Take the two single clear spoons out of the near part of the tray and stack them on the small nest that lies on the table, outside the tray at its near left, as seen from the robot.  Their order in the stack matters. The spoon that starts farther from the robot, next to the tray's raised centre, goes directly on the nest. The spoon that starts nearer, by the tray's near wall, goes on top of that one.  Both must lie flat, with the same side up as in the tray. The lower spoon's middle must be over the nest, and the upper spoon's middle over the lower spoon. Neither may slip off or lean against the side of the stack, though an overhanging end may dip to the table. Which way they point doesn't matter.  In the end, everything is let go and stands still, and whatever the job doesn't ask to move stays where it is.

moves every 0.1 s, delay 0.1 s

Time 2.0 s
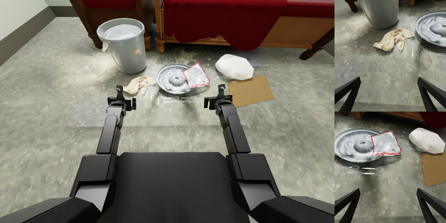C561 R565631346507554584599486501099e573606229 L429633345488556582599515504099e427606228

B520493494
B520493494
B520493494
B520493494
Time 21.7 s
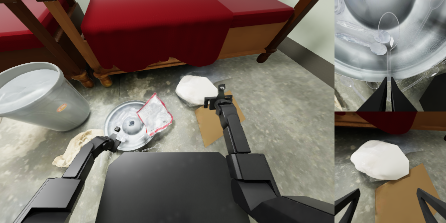C561 R565631346507554584599486501099e573606229 L412681284508598517593498464006e402595209

L476493484502484500495
L472493479502481501495
L476497473501481500495
L479497475502481500495
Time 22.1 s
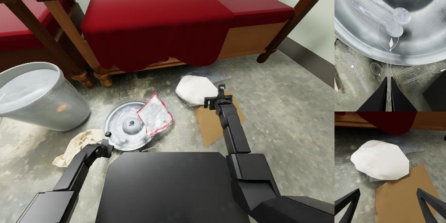C561 R565631346507554584599486501099e573606229 L404681277504598518598499482006e403594201

L477496477502481501495
L478499480502481500495
L478502483502481500495
L476511490501488500495
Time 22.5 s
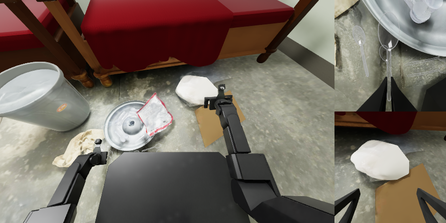C561 R565631346507554584599486501099e573606229 L397683267499598520599499512006e407594192

L476516492500494500495
L476517494499497501495
L475509504
L480503506
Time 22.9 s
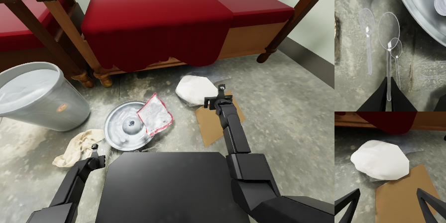C561 R565631346507554584599486501099e573606229 L391690262498598519598498520006e408595193

L483502506
L487502507
L487502508
L487501508
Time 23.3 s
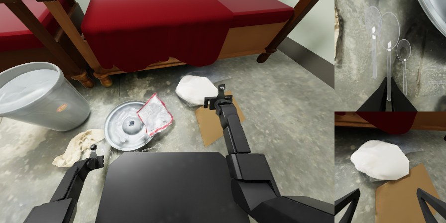C561 R565631346507554584599486501099e573606229 L388693262498598519598498521006e406595196

L487501507
L487501507
L487500508
L488498508
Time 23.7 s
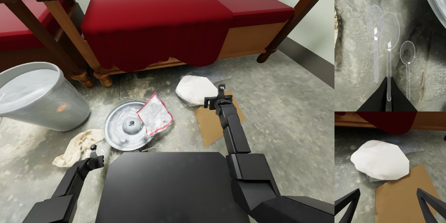C561 R565631346507554584599486501099e573606229 L387696262498598519598498521006e405595199

L489496507
L491495507
L491494508
L492493508
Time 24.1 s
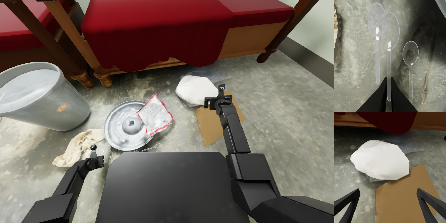C561 R565631346507554584599486501099e573606229 L386697262498598519598498522006e405595200

L492493509
L493494508
L496497505
L499498502
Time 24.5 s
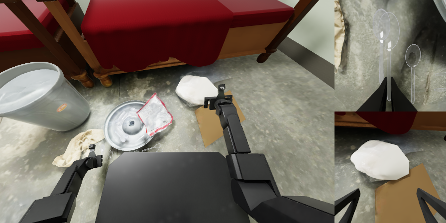C561 R565631346507554584599486501099e573606229 L384696263497598519598499521006e404595201

hold
hold
L497502502
L494506503
L492508504500501500495
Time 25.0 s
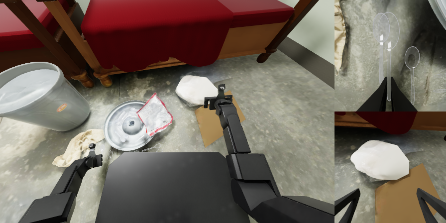C561 R565631346507554584599486501099e573606229 L383696265497598521598499520006e404595202

L492509500
L494509496498501500495
L495508496
L496508499
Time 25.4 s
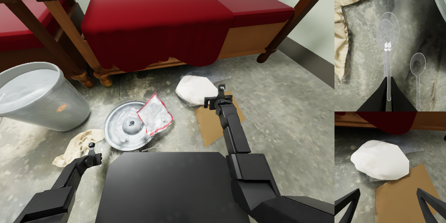C561 R565631346507554584599486501099e573606229 L381698266497598522598499519006e402595206

L495507500499501500495
L497505499
L498503496
L499503495
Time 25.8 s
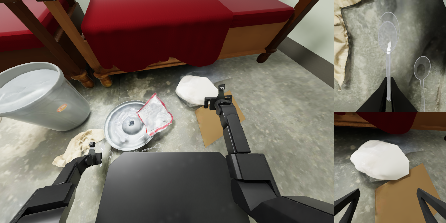C561 R565631346507554584599486501099e573606229 L379700267497598521598499518006e401595209

L500502497
L500502497
hold
hold
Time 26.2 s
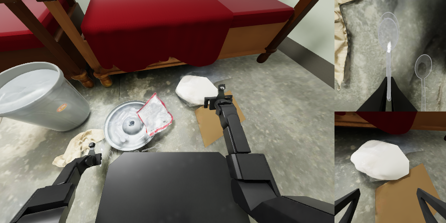C561 R565631346507554584599486501099e573606229 L380700266497598521598499518006e401595210

hold
hold
L500500500500500500527
L500500500500500500527
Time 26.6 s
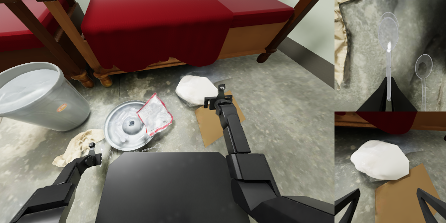C561 R565631346507554584599486501099e573606229 L380700266497598521598499518006e401595210

L500500500500500500522
hold
hold
hold
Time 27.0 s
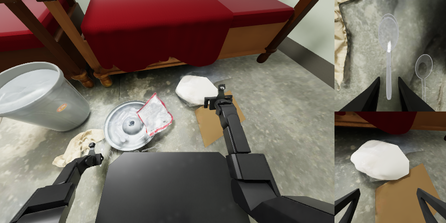C561 R565631346507554584599486501099e573606229 L379701266497598521598499518031e401594209

hold
L500487500500501500500
L500475500
L502456504502503500500
L503446505502504501500
L513454516504510501500
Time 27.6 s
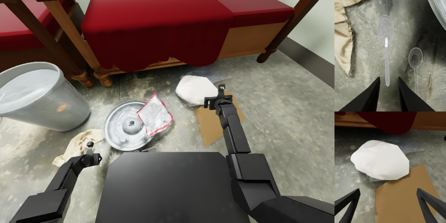C561 R565631346507554584599486501099e573606229 L381691265499599516599499515031e400593203

L523467525505515500500
L521482519503512500500
L524491516501511500500
L529496518500512500500
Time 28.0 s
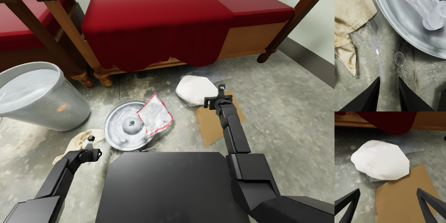C561 R565631346507554584599486501099e573606229 L387681271501598520600499500031e399591198

L532496522501513499500
L534494526502513499500
L535496523501514499500
L536497520501513498500
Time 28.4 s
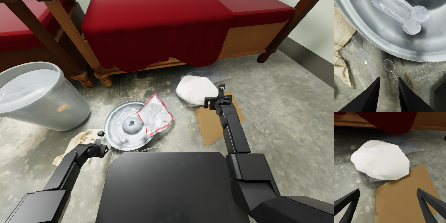C561 R565631346507554584599486501099e573606229 L396680278503598518598500482031e399592203

L537498520502513499500
L539499519501514499500
L537499516501512498500
L537498518502513498500
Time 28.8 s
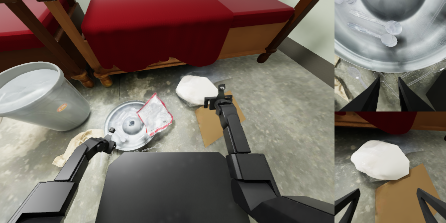C561 R565631346507554584599486501099e573606229 L406680284506598517594500466031e400594208

L538500516501515499500
L536500514501512498500
L537500515501512498496
L538502512500514499500
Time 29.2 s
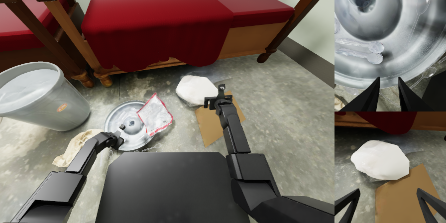C561 R565631346507554584599486501099e573606229 L419679291510598517585501447031e401596215

L536502512500512498500
L535507513500512498500
L533514511499514499500
L527513507499510498500
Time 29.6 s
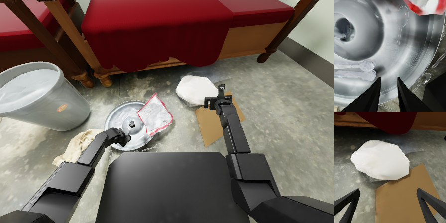C561 R565631346507554584599486501099e573606229 L431681296513598516573501432028e404597223

L521518506499503498500
L514525502
L515528501
L515522502
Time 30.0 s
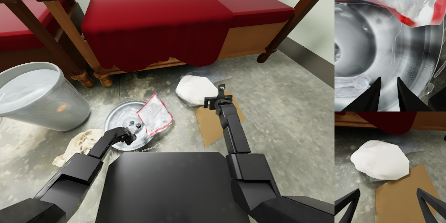C561 R565631346507554584599486501099e573606229 L437688299515598515569501428028e407599231

L510515500
L508513499
L508512500
L509511500
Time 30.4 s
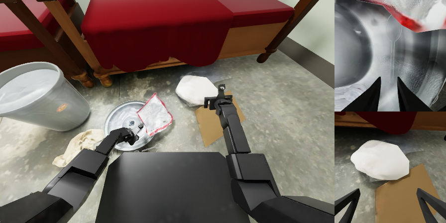C561 R565631346507554584599486501099e573606229 L438694300515598514569500428028e410599236

L509509501
L508509500
L509508500
L509508500
